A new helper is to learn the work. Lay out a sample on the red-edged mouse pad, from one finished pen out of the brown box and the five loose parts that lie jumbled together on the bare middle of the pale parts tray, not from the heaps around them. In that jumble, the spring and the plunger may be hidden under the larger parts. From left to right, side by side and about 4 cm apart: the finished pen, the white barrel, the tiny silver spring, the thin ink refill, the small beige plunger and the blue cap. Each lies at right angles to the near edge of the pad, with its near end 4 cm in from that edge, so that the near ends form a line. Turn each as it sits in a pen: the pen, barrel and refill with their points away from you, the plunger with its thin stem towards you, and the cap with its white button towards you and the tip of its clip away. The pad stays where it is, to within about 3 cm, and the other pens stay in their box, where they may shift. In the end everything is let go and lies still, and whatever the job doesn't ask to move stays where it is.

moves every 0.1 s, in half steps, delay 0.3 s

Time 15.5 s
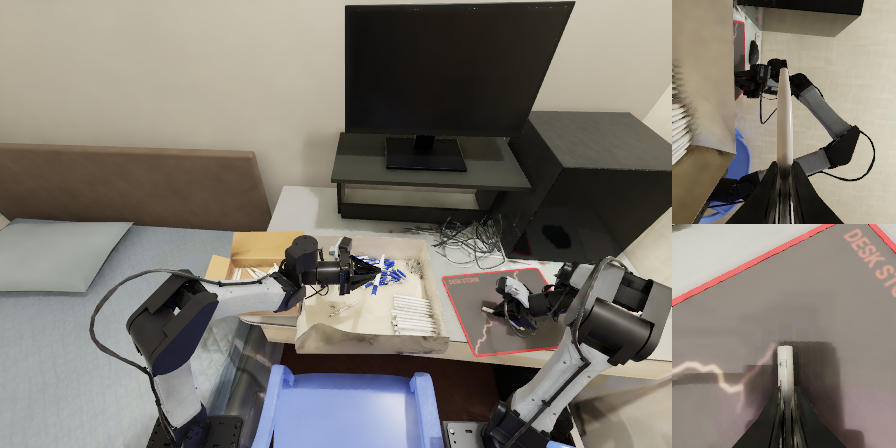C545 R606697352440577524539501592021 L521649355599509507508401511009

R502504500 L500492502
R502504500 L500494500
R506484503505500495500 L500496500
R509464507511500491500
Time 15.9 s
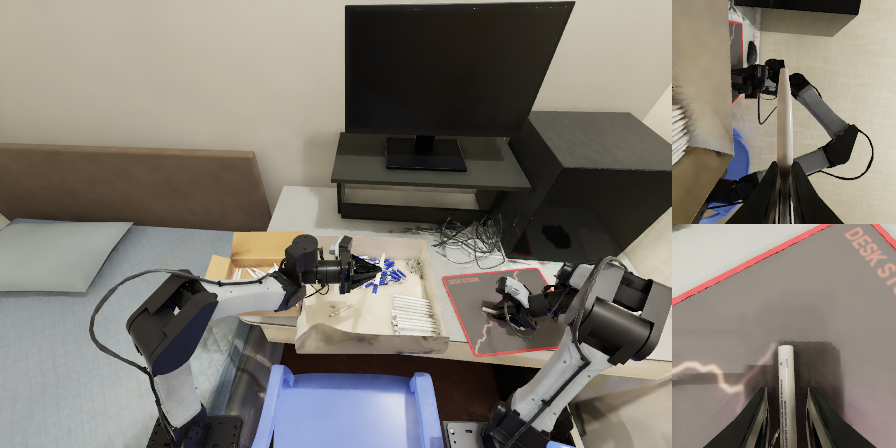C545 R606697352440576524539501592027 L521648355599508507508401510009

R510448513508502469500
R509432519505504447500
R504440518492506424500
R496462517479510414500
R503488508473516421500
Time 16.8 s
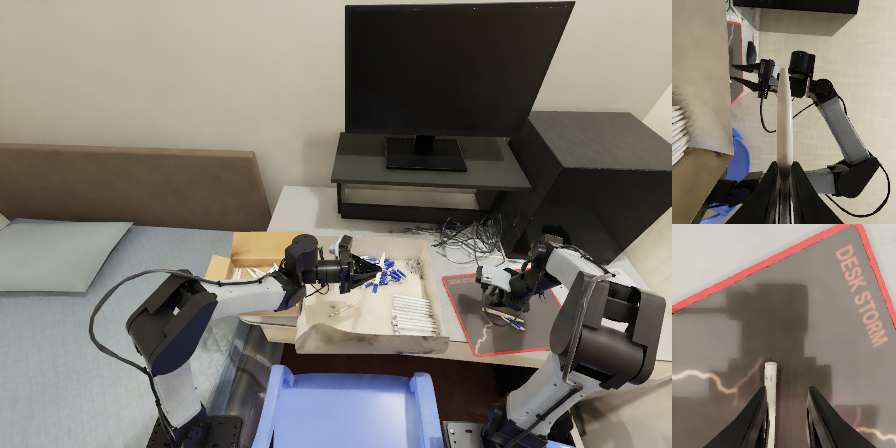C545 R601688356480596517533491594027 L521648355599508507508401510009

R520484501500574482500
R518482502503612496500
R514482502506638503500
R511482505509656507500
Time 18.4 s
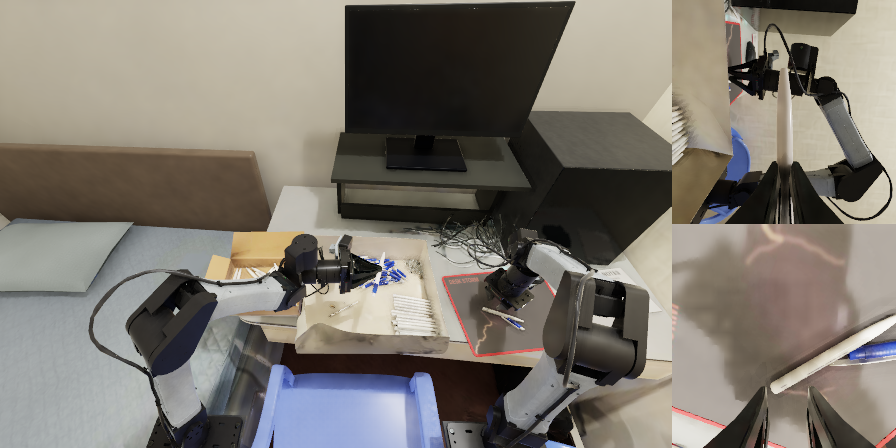C545 R606690355500600509534508406027 L521648355599508507507401509009

R506510499498578502500
R506522497494542499500
R503534494490522499500
R503536492488512500500
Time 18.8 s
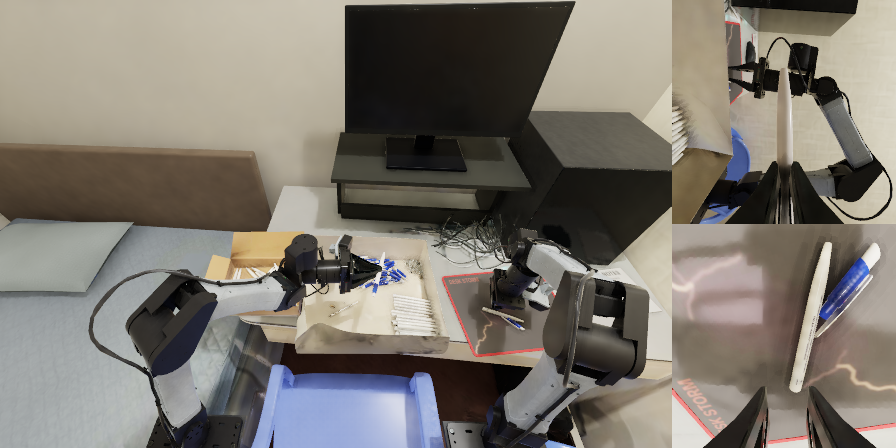C545 R606690354500600508470508405027 L521648355599508507507401509009

R503530494490508497500
R503526494492504497500
R505524493492504497500
R506516497495502495500
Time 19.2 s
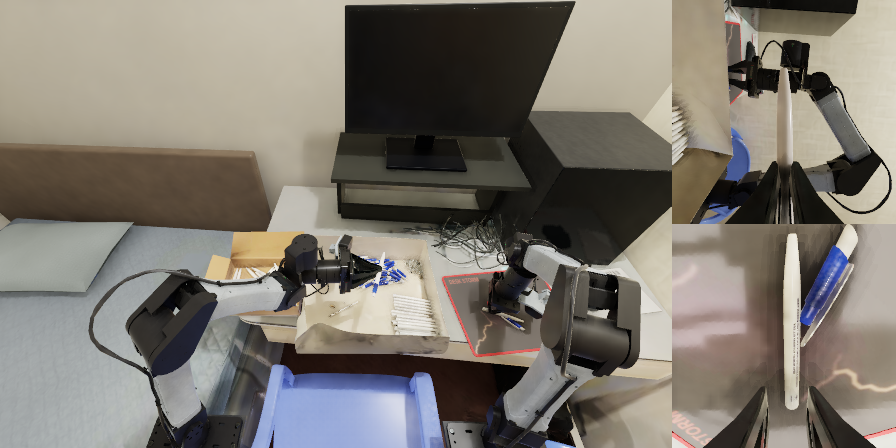C545 R605696353498600501462500408027 L521648355599508507507401509009

R506508499497502494500
R506504501499502494500
R506506501499502494500
R506504501499502494500
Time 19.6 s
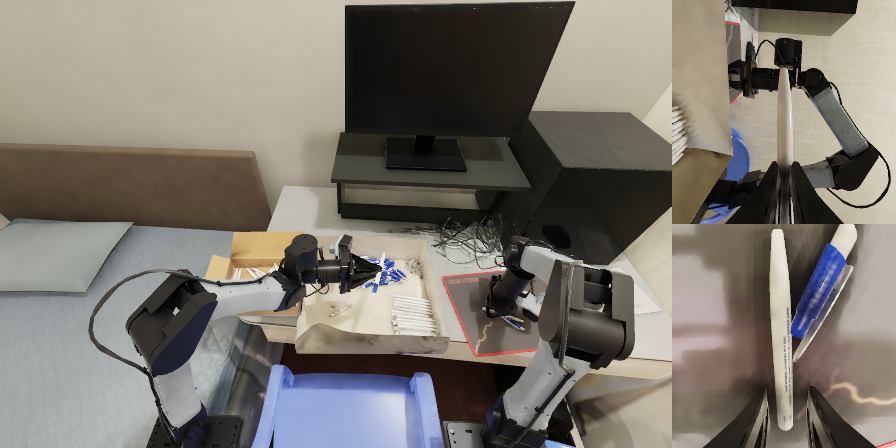C545 R605698352497600498461497408027 L521648355599508507507401509009

R506504501499502494500
R506506501499502494500
R506506501499502494500
R506504501499502494500
R506506501499502494500
R506506501499502494500
R506506501499502494500
R506504501499502494500
R509486505507502491500
R509468511513502490500
R521450509519504487495
R532432510524506485495
R553440491520512485492
R568460477515514488492
R561482472507512491492
R551490473503508492493
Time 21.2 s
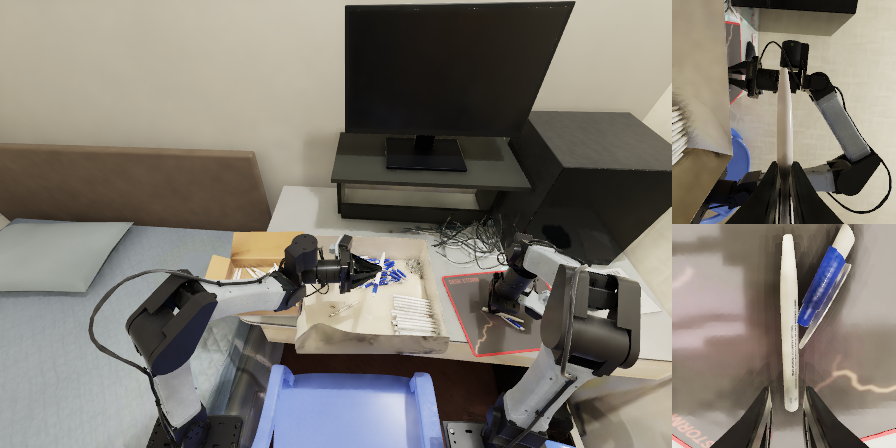C545 R608692353500600507458506409018 L521648355599508507507401509009

R544488480505506491494
R542486482505504491495
R542486482505506491495
R537484487505504491495
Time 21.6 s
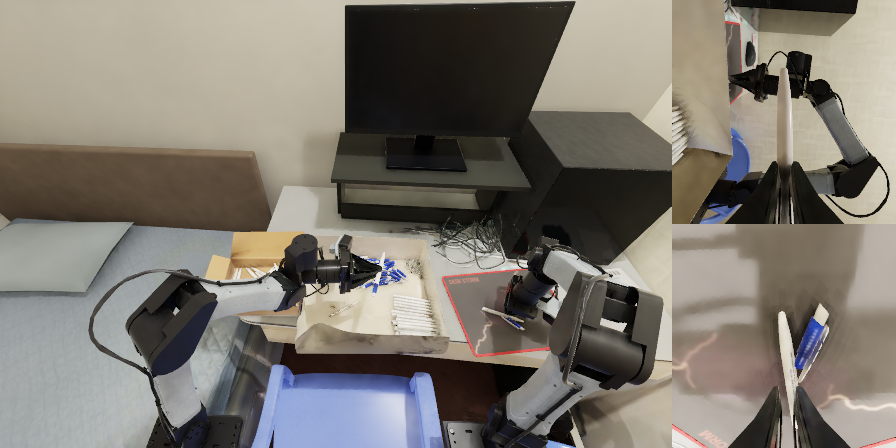C545 R615692348500600506452506412008 L521648355599508507507401509009

R529484490505502491500
R527484492505500491500
R527484492505502491500
R527484490505502491506
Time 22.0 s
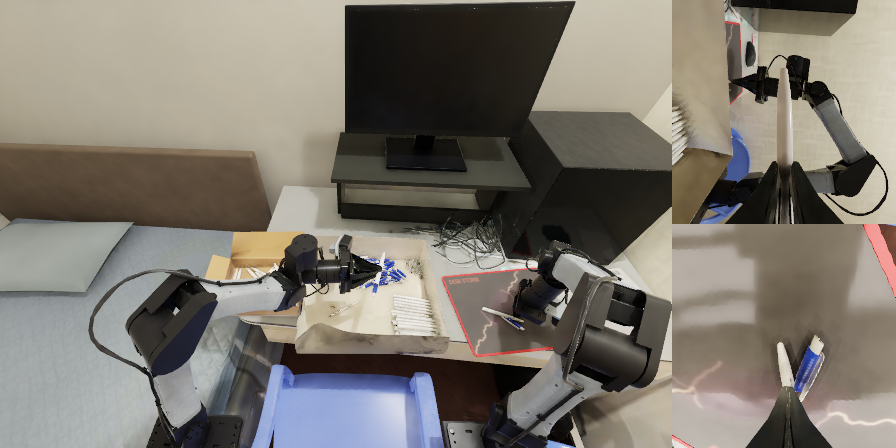C545 R619692346501600506449506414000 L521648355599508507507401509009

R527484490505502491500
R521484493505500491500
R516484498505500491500
R512484500505498491500
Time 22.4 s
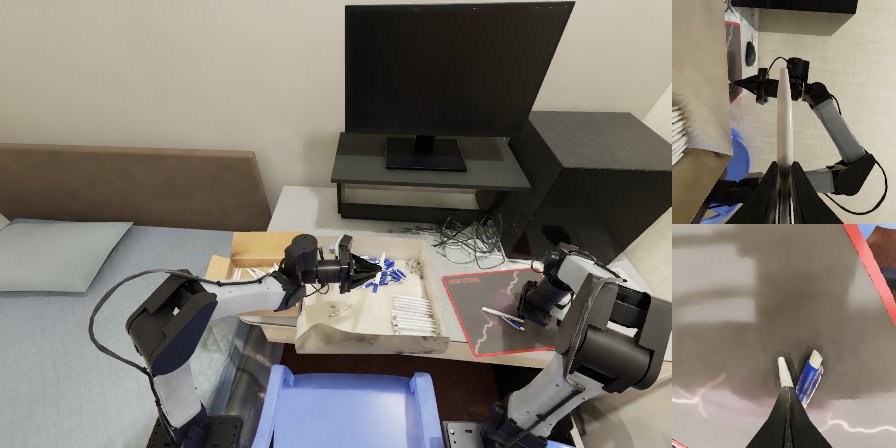C545 R622692344501600506448506415000 L521648355599508507507401509009

R512484500505498491500
R512484500505500491500
R512484500505500491500
R512484500505500491500
R512484500505500491500
R512484500505500491500
R512484500505500491500
R510486501503500492500
R510488499503500492500
R508494497
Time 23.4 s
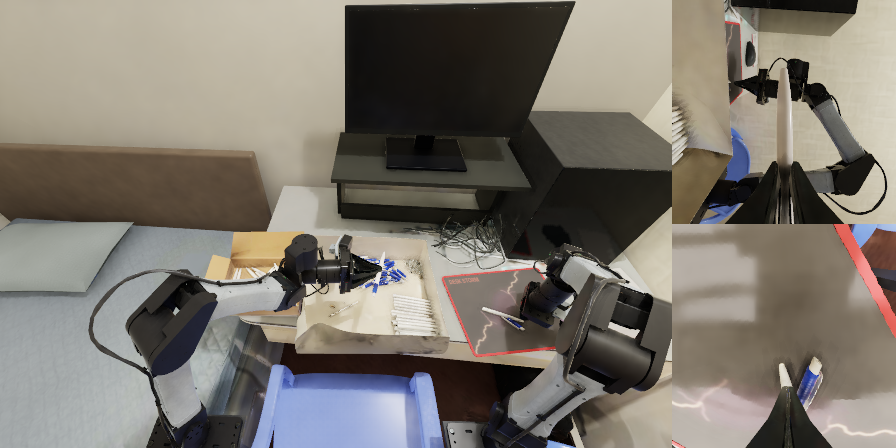C545 R622692344501600507448507415000 L521648355599508507507401509009

R506498497
R506498497
R506498497
R504498497
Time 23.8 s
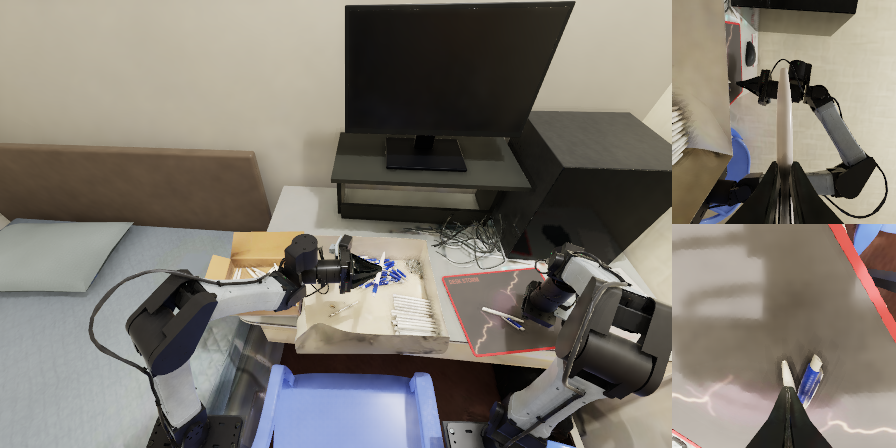C545 R623691344503600508448508415000 L521648355599508507507401509009

R504498497
R504498499
R506498499
R506498499
R504498499
R504498499
R506508497494500499500
R505520495490500501500
R505528493488500504500
R505536493486500504500
R506528497488500502500
R506524497490500501500
R506522499492500501500
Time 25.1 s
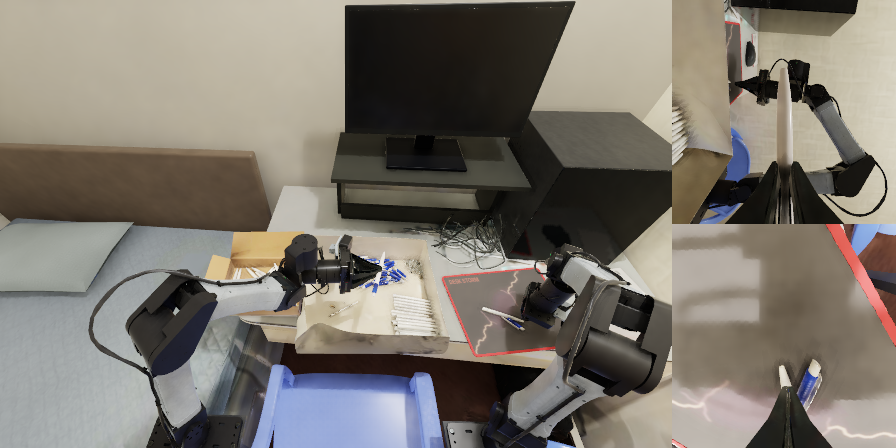C545 R623693343502600505448505415000 L521648355599508507507401509009

R504522499492500501500
R504524497490500503500
R504526497490500503500
R504524497490500503500
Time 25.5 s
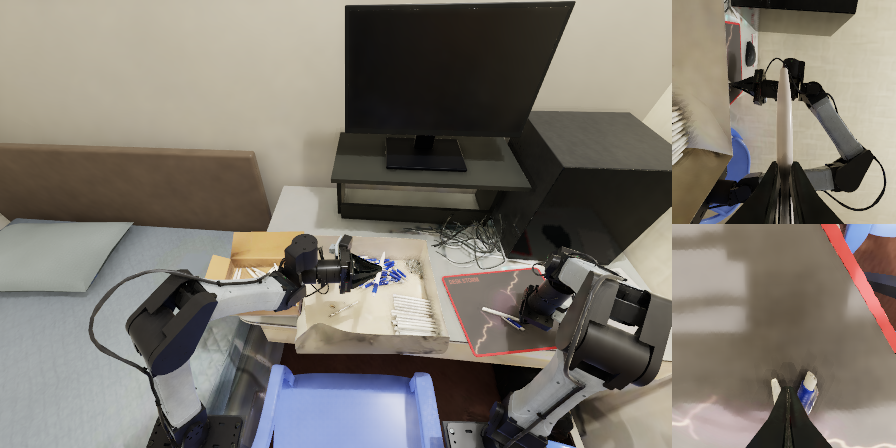C545 R623696343501600502447502415000 L521647355599508507507401509009

R504518499492500501500
R506512501
R506508503
R506508503
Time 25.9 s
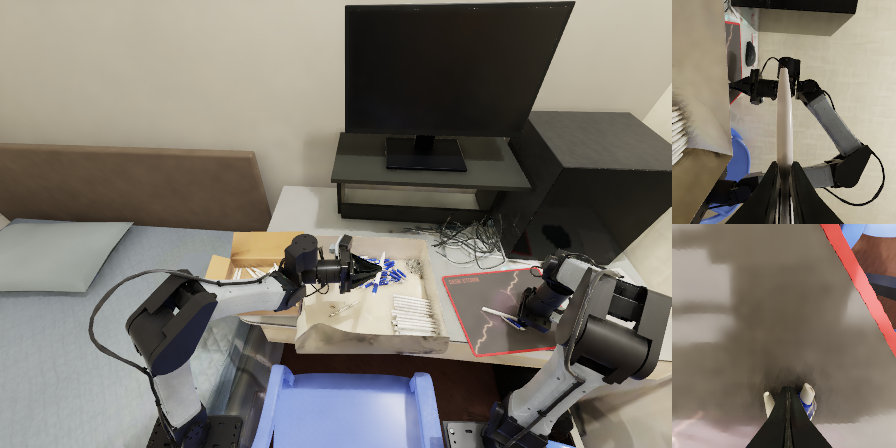C545 R622698342499600499447499415000 L521647355599508507507401509009

R506508501
R506508503
R506508503
R506508503
R506508503
R506508503
R504508501
R502506498
R499506496
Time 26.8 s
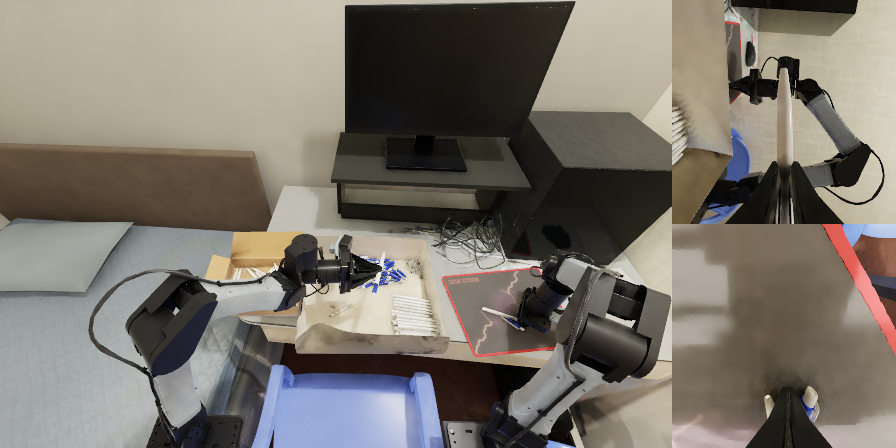C545 R623698342499600499447498415000 L521647355599508507507401509009

R499506496
R499506496
R499506496
R499506496
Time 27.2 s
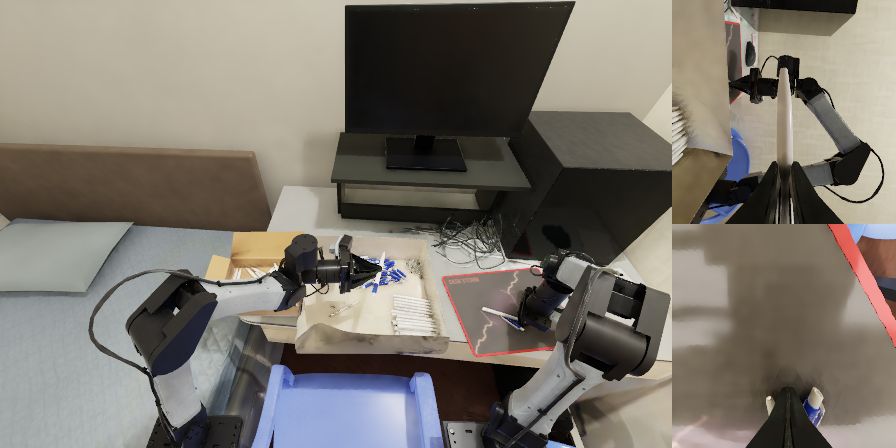C545 R623698342499600498447498415000 L521647355599508507507401509009

R499506496
R499506496
R499506496
R499506496498500500522
R501506496498500500522
R502506500500500500513
R507506509
R507508509
R508508511
R510490515509500493500
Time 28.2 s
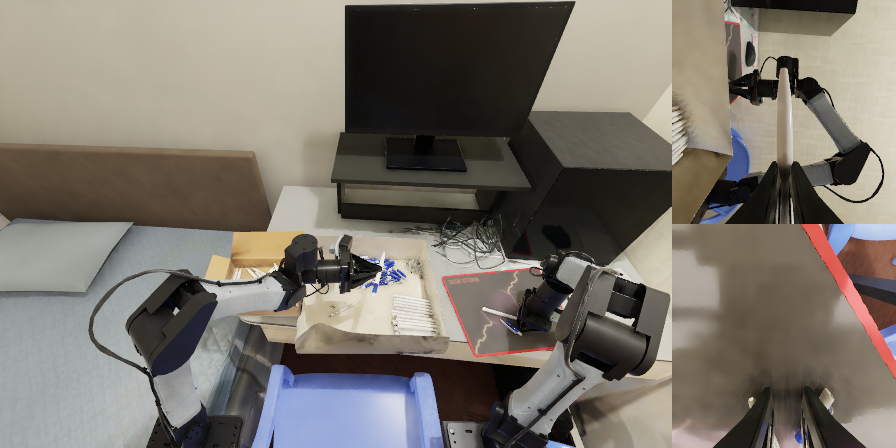C545 R622698340497600495448494415021 L521647355599508507507401509009

R513472519515500490500
R510452527522496485500
R507434535528494482500
R477436541526484486500
R453448544519476491500
R450468537514478496500
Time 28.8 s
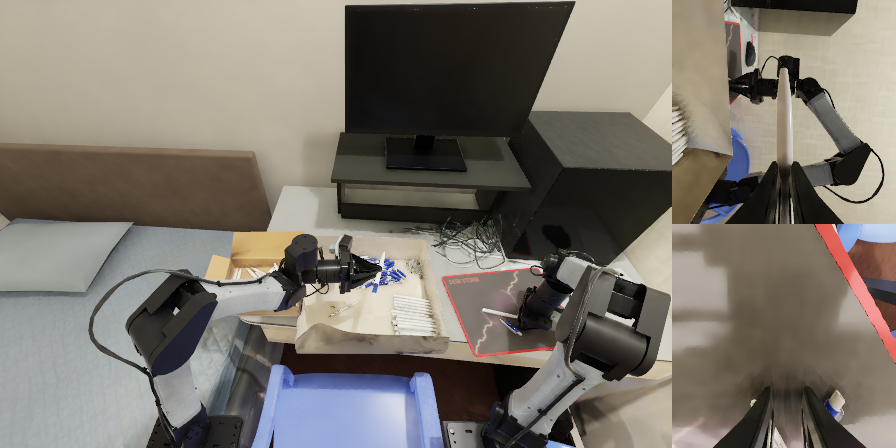C545 R624696342502600499448500415021 L521647355599508507507401509009

R454478530510480501500
R463478525510482501500
R463478523508482501500
R463478525510482501500
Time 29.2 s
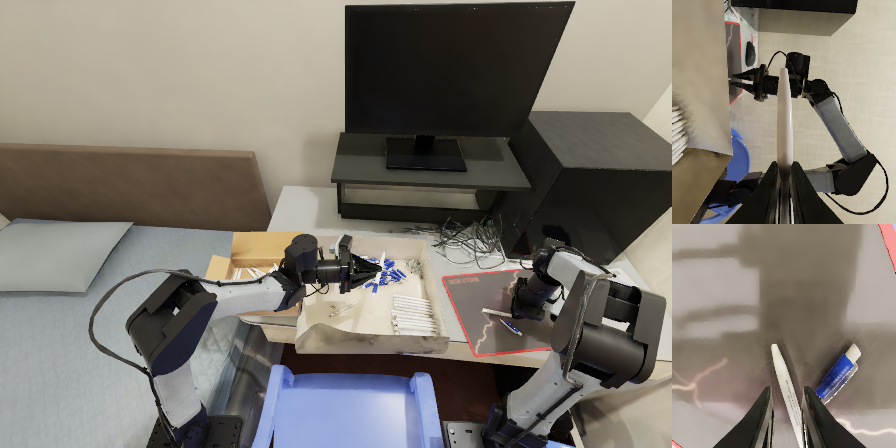C545 R618693348505600504457506410021 L521647355599508507507401509009

R469478522510486501500
R474478520510488501500
R476478519508490503500
R476478519508490503500
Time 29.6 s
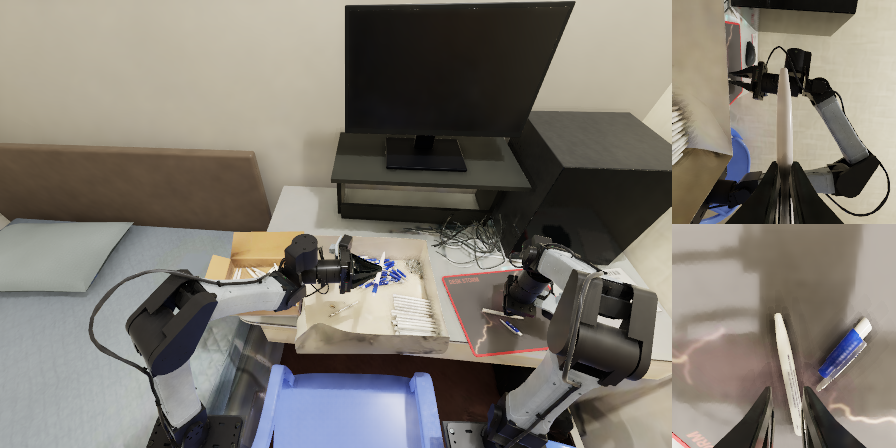C545 R613693350505600505464506407021 L521647355599508507507401509009

R477478521508490503500
R479478521510490503500
R482478518510492503500
R488480516508494503500
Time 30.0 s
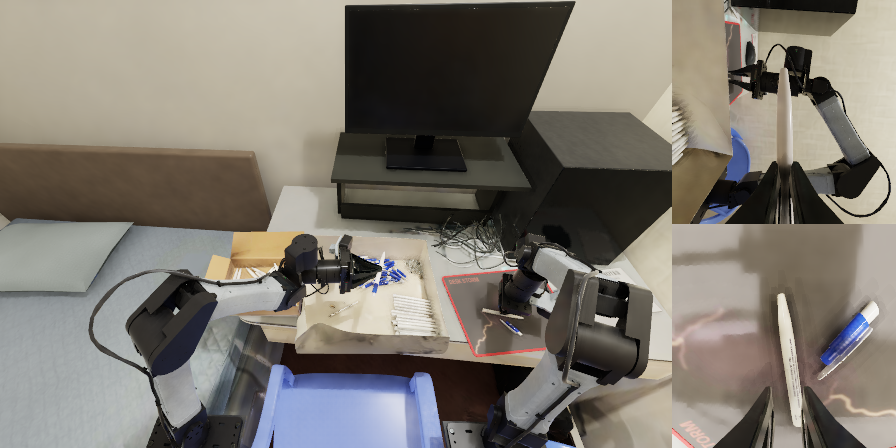C545 R611693351505600505467506406021 L521647355599508507507401509009

R490480515508494503500
R490480515508494503500
R490478515508496503500
R490480515508496503500
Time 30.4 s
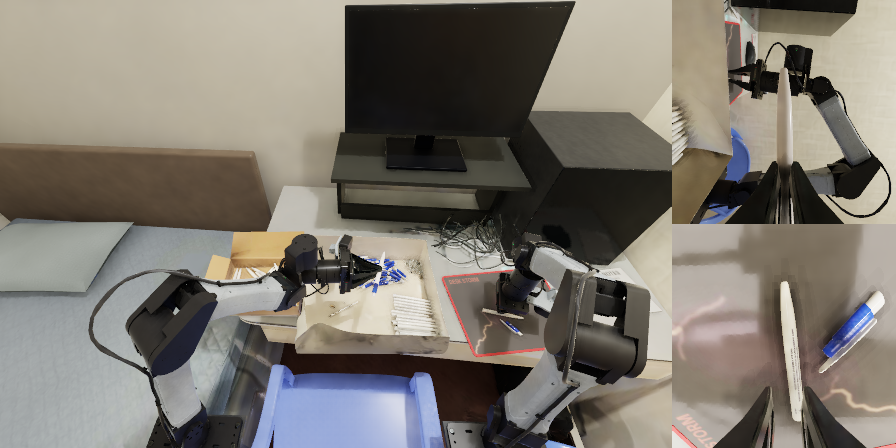C545 R610693352505600505468506405021 L521647355599508507507401509009

R490480515508496503500
R490480515508496503500
R490480515508496503500
R490480513508496503500
R490480515508496503500
R490480513508496503500
R490480515508496503500
R484488514507490505500
R476498515505484507500
R474506516501480510500
R472508514501480510500
R476502515503486510500
R480496515505490509500
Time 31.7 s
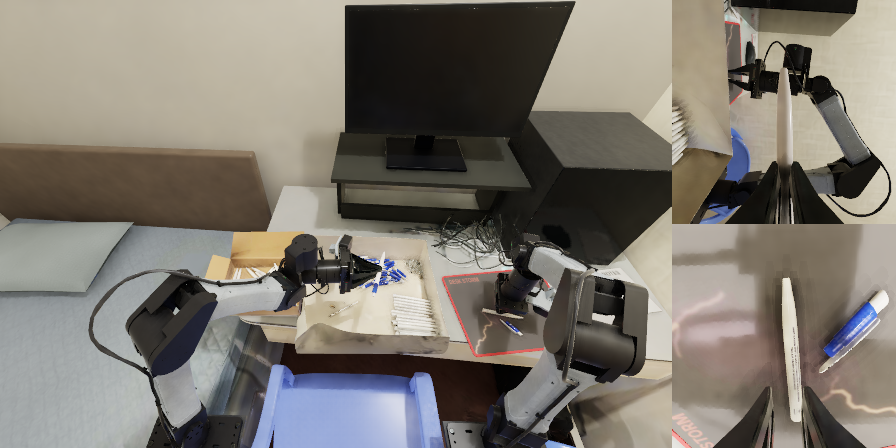C545 R609694352504600503472504404021 L521647355599508507507401509009

R482496515505492509500
R484498514505494509500
R483498512505496509500
R484498514505496509500
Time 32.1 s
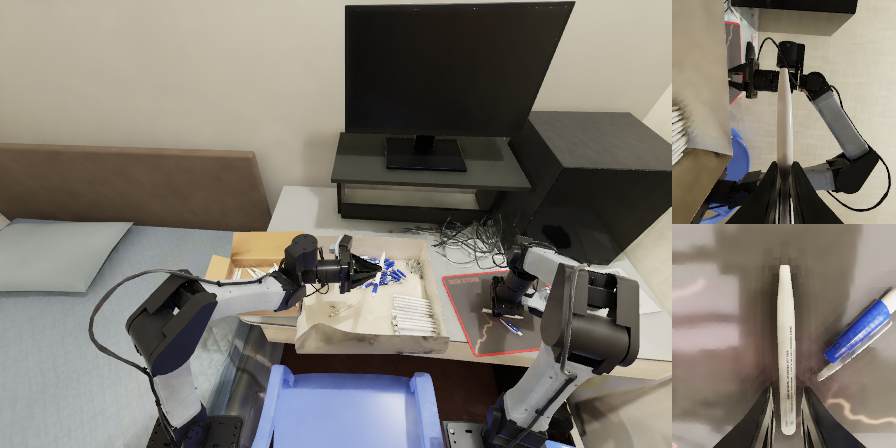C545 R608697351502600499477500403021 L521647355599508507507401509009

R483502512503496510500
R483500512503496510500
R483500510503496510500
R483500508505496509500
